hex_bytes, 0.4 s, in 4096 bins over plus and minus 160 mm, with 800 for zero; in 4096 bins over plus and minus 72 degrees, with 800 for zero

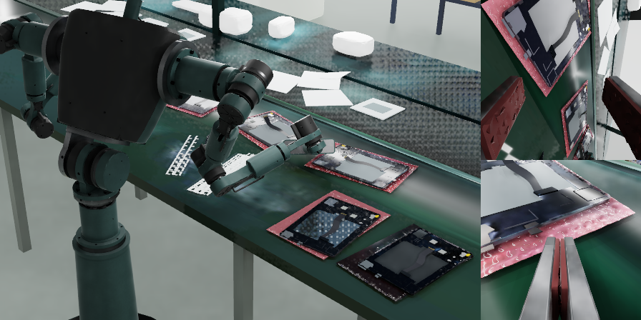R 193 1108 2186, -7 45 89, 100 0 8, 0. L -289 998 2498, 74 58 33, 53 -81 23, 50. Base. Head 0 62. Camera 1126, 0 47 88, 100 0 0

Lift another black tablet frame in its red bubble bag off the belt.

7EE7FC8257FD802803FFF8008008008008008006B3800800800800800
